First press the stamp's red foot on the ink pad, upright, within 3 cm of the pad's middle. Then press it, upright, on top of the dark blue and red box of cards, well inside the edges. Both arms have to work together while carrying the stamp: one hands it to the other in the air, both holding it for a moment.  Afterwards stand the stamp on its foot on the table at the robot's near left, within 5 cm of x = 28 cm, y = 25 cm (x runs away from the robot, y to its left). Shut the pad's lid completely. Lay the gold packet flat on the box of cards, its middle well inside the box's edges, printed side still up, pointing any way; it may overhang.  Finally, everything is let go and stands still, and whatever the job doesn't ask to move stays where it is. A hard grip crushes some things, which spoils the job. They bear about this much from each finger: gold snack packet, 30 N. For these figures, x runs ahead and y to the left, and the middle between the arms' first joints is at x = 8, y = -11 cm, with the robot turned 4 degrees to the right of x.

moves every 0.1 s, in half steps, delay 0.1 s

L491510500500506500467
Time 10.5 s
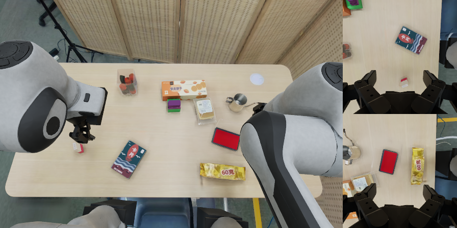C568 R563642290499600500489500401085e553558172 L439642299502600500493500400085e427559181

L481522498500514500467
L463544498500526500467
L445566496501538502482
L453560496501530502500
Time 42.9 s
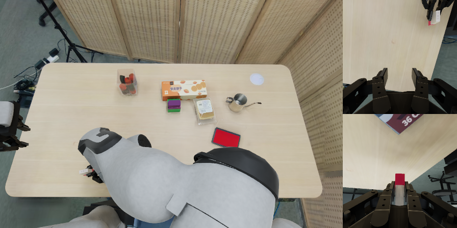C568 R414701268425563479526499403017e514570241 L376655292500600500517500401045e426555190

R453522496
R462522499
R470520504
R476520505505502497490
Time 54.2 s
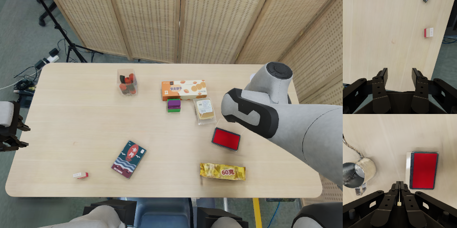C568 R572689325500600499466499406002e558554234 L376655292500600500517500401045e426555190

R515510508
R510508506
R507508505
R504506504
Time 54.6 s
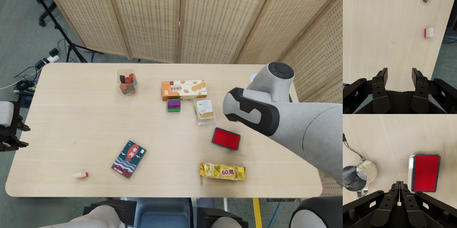C568 R574689326500600499467499406002e558555235 L376655292500600500517500401045e426555190

R502504504
hold
hold
hold
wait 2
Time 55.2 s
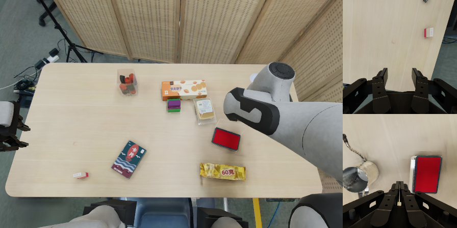C568 R575690326500600499467499406002e559555236 L376655292500600500517500401045e426555190

R496516500
R496528500
R493550499
R491568496
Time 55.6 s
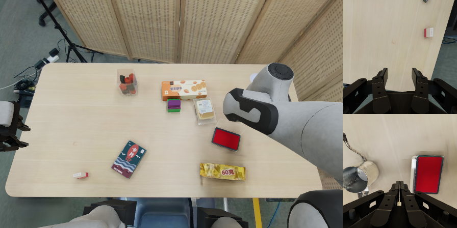C568 R575692327500600500467500405002e559556237 L376655292500600500517500401045e426555190

R487564479500500500499
R483554462
R476530438
R471508420
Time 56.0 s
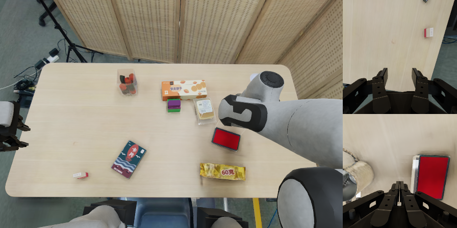C568 R573701325501600499468500405002e558558243 L376655292500600500517500401045e426555190

R466500410
R462492403
R463496404
R464500411
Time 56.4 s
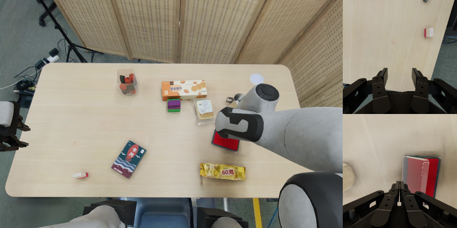C568 R570706314500600498469499405002e558557241 L376655292500600500517500401045e426555190

R470498430
R474504444
R479506457
R479508463
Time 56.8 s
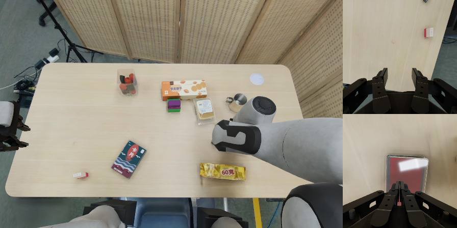C568 R568709307500600499469499405002e558556239 L376655292500600500517500401045e426555190

R483504470
R484506477
R486508480
R485512483
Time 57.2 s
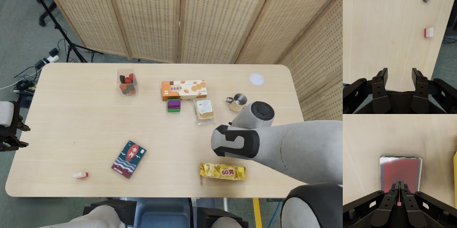C568 R567710305500600499469500405002e558556239 L376655292500600500517500401045e426555190

R485516483
R487520484
R487524484
R490518485
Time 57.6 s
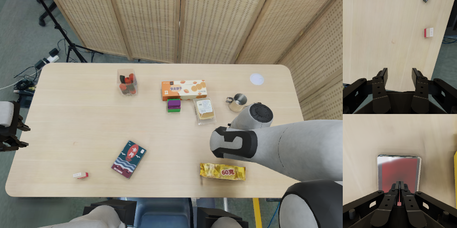C568 R566712304500600500469500405002e557557240 L376655292500600500517500401045e426555190

R491512487
R491508487
R491508487
R491508487
R491508487
R491508487
R491508487
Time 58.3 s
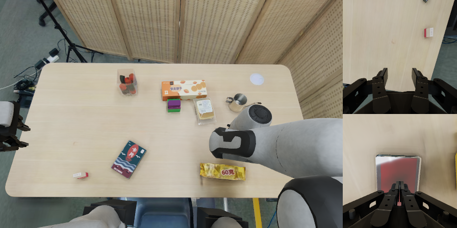C568 R566713304500600500468500405002e557557241 L376655292500600500517500401045e426555190

R491508487
R491508487
R491508487
R491508487
R491508487
R491490487 L519504502500502500540
R491472487 L537508502501502502540
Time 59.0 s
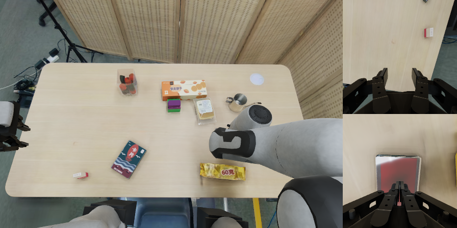C568 R566713304500600501468501405002e557557241 L376655292500600500516500401046e426555189

R500446487498500501499 L564512504500504504539
R506420486 L587516508501504506528
R511408486500498500499 L588516510501502506516
R527396487500496500499 L592516510503500505505
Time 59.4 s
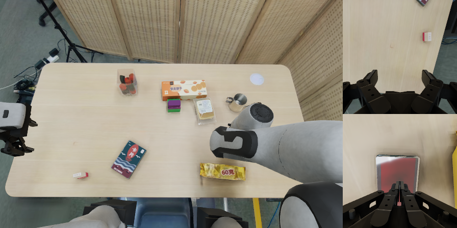C568 R567710304500600500468500405002e558556238 L383657292498600499514499401083e427556188

R538396483500494500499 L594518509503500505500
R551400477499492498499 L599518511503500505500
R545424478499492498499 L578514508
R555430477499490498499 L582514508504500503500
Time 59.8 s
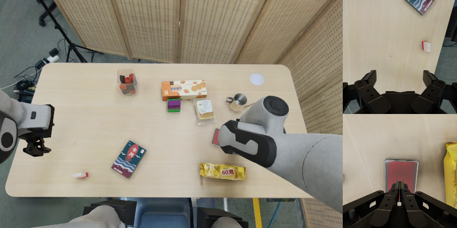C568 R572697305499600500470500405002e559552226 L397660293494600499511499401085e429557184

R564434475499488498499 L588514510504500503500
R575430476498486496499 L599518511502500504500
R561440479499490498499 L580514509
R564436479499490498499 L582514508501500502500
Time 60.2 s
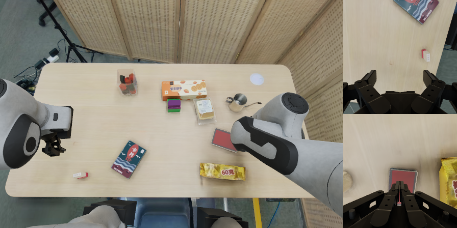C568 R580691304499600501474500404002e560551219 L407662293492600499510500400085e429558183

R565434479499488498499 L587516508503500501500
R576428478498488496499 L598518509503500501500
R561438479498490496499 L582514508
R563436478499490498499 L584516507501500502500
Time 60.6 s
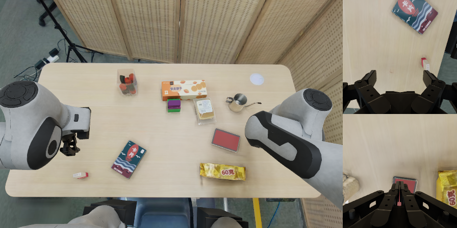C568 R591683303499600501478501402002e561550214 L420665294489599500508500400085e428557183

R564434477497488499499 L587516508502500504500
R574430474496488497499 L598520509500500504500
R560440477496490497499 L582520508
R558442478496490497499 L585524509497500504500
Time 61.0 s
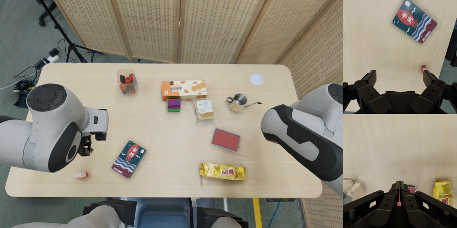C568 R600677303499600501483501401002e562550211 L431666294486599501506502400085e428557184

R557442476496490497499 L591528513496500502500
R561440474496490497499 L603532513496502502500
R549448473497492499499 L587530513
R540454473497492499499 L590530511495500503500
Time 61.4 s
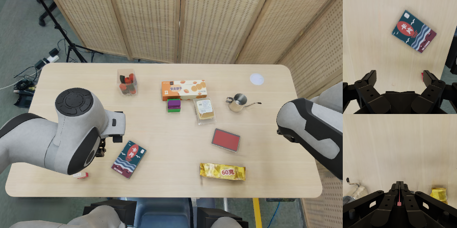C568 R607672303499600501486501401002e563550210 L440668294485599503504503400085e428556186

R534458474497494499499 L595528511495500503500
R530460474496494497499 L607530509495500503500
R523466475496494497499 L591526508494500501500
R514472475 L596528504494500501500
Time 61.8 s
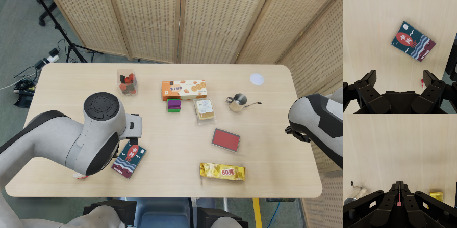C568 R612668303499600501489501401002e563550209 L450670294482598503503504400085e429555190

R507478474 L600530499494498501500
R504480473 L611532494494498501500
R504482473 L593530494494498501500
R504482473 L596532490494500501500
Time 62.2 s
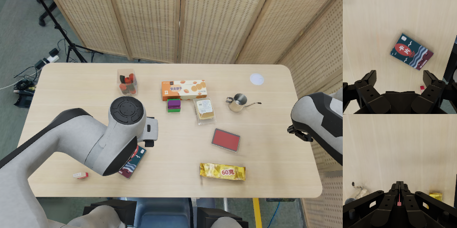C568 R613667303499600501489501401002e563550209 L461673293480598504502504400085e431553196

R503482474 L601532487493500499500
R503482474 L612534482493500499500
R504482473 L596530486493498499500
R504482473 L599532484492498502500
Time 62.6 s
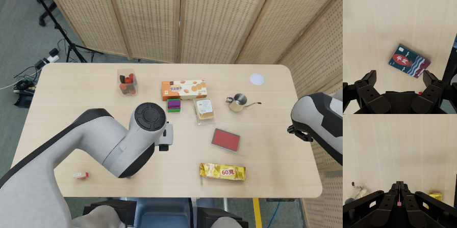C568 R613667303499600501490501401002e563550209 L471675291478597504500504400085e433552201

R503482474 L605536481492498502500
R503482474 L614538479492500502500
R503482474 L596534481493500499500
R504482473 L598534482494500501500
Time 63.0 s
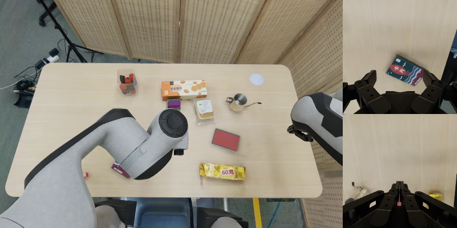C568 R613667303499600501490501401002e563550209 L482678288476597504499504400085e437551206

R503482474 L600536481494500501500
R502482477 L610538479495500503500
R502484481 L592534483495500503500
R500486482 L597536483493502504500
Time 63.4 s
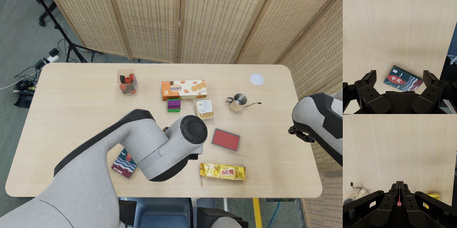C568 R614667302500600500490500400002e563550208 L493681285476597504498503400085e440551213

R500488482 L600536481494502505500
R500488482 L607538478494502505500
R500488482 L590534479494500505500
R500488482 L593534476492500506500
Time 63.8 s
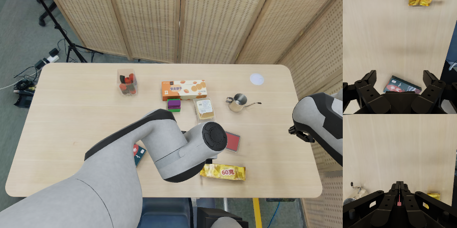C568 R614666301500600500490500400002e563550207 L506684282475597504496504400085e445551222

R499488485 L593534476493500508500
R497492490 L604536475493500508500
R495496494 L587532477495500507500
R494502496 L590536475493500508500
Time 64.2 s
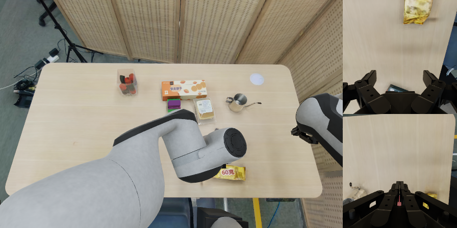C568 R614664300500600499491499400002e563550206 L515686280474596505495503400085e449553230

R492506497 L593538476493500508500
R493508499 L603538473495500507500
R493508499 L587534477495500507500
R494508501 L590538475495500507500
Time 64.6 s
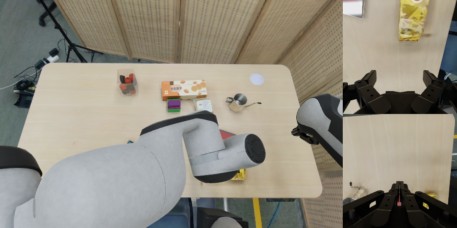C568 R614664299500600500491500400002e563550205 L528689276472596504493502400085e456557239

R494506501 L593538476496498509500
R494506501 L600540477496498509500
R494506501 L584536480496498509500
R494506501 L580540482496498509500
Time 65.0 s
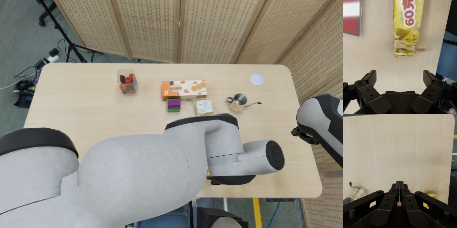C568 R614664299500600500491500400002e563550205 L538691273471596504492502400085e461561245

R494506501 L572540487497498508500
R496506500 L566538489497498508500
R496506502 L562536489499498507500
R497504504 L554532491499498507500
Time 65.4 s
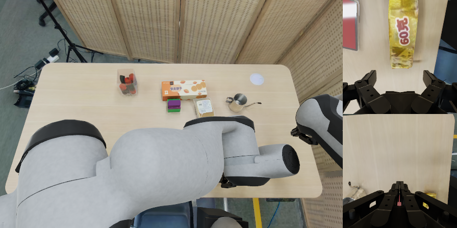C568 R614665299500600499491499400002e563550205 L546693271470595503491500400085e468566249

R499502503 L540530496499498507500
R500502504 L534528496499498507500
R500502504 L530526498501498506500
R500502504 L530526496501498506500
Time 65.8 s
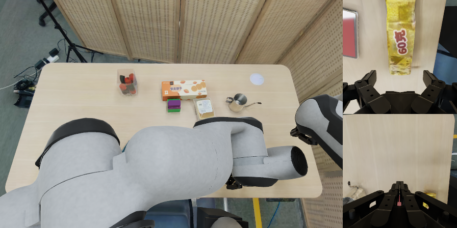C568 R614665299500600499491499400002e563550205 L551694270469595503491500400085e472569251

R500502504 L530526494501498506500
R500502504 L532526493501498506500
L530528494501498506500
L525526496501498506500
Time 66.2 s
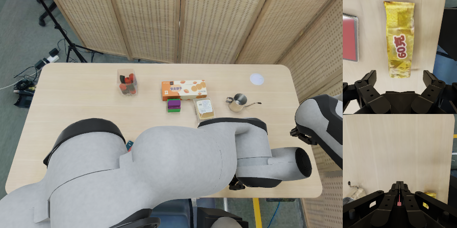C568 R613665299500600499491499400002e563550205 L554695269469595503490500400085e473570252

L520526499501496506500
L515524499501496506500
L513524500501496506500
L513522498501498506500
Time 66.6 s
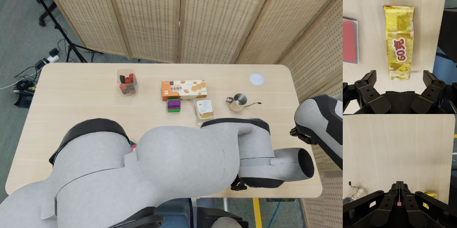C568 R613665300500600499491499400002e563550205 L555695269468595503490500400085e474571252

L513522498501498506500
L513522498501498506500
L513522498501498506500
L513524498501498506500
L513524498501498506500
L511524499501498506500
L511524499501498506500
L511522499
L513522498
L513530498
L513536498
L513552498
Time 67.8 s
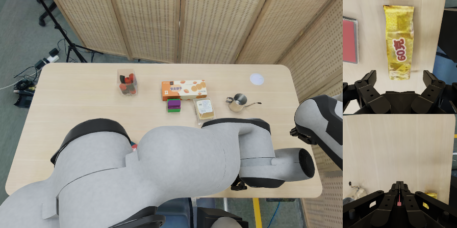C568 R613665300500600500490500400002e563550205 L555696269468595503490500400085e475572252

L515564499
L517574498
L521578496
L522574496
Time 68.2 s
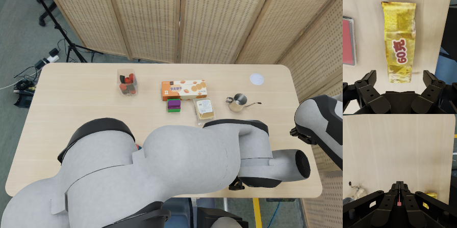C568 R613665300500600500490500400002e563550205 L554700269466594503490499401085e476574253

L522568496
L521560498
L521552498
L520548499
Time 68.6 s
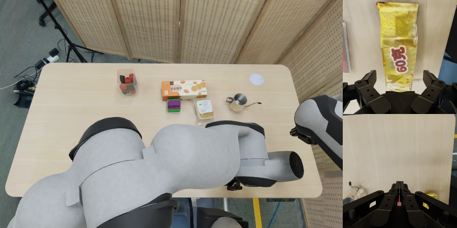C568 R613665300500600500490500400002e563550205 L554707268465594502490499401085e479577255

L520542499
L520544499
L520546499
L519544497
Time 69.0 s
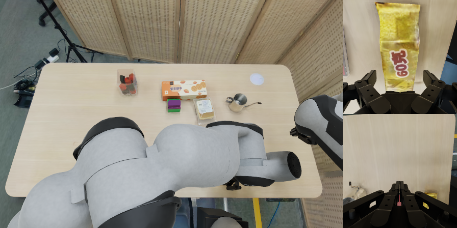C568 R613665300500600500490500400002e563550205 L554709269465594502490499401085e480579256

L519540497
L519536497
L519532497
L519530497
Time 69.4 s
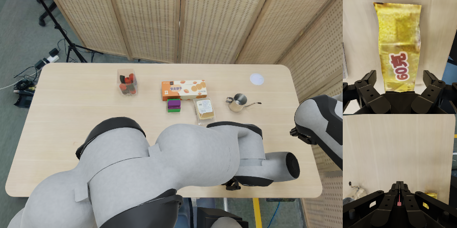C568 R613665300500600500490500400002e563550205 L554710269465594502490499401085e481580256

L519530497
L516528496
L513522498
L507512501
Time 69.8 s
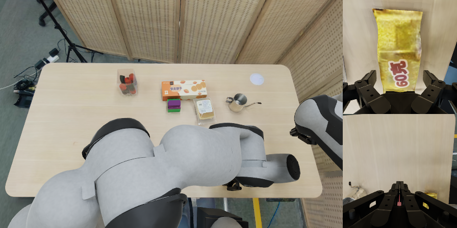C568 R613665299500600499490499400002e563550205 L556714268465594503491500400085e483582257

L502502504
L500494504
L497490504
L497488504
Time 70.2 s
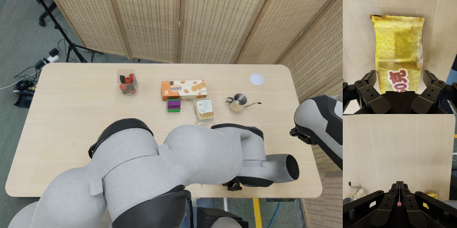C568 R613665300500600499490500400002e563550205 L557716268465594502491499400085e484584257

L496490502
L495490503
L495490503
L495490503
L495490503
L495490503502502499467
L495490503502502499467
L494490501502502499467
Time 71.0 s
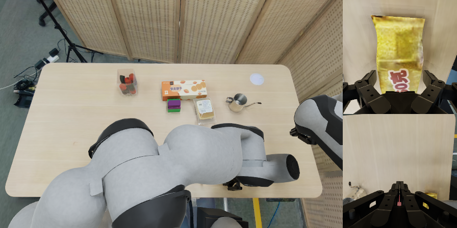C568 R613665300500600500490500400002e563550205 L557715268465594503491499400077e484584257

L496490500500502500481
L496490500
L495490498
L495490498
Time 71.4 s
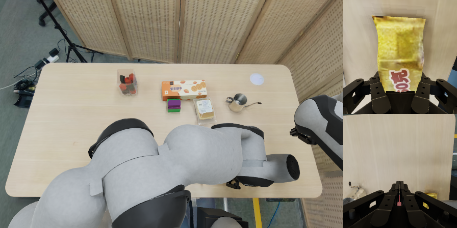C568 R614665300500600500490500400002e563550205 L558715269466594503491500400052e483583257

L495490498
L495490498
L495490498
L495490498
L493490499
L491474500
L487456500
L465430502
L442408504
L414410503496498502500
L394422506495496503500
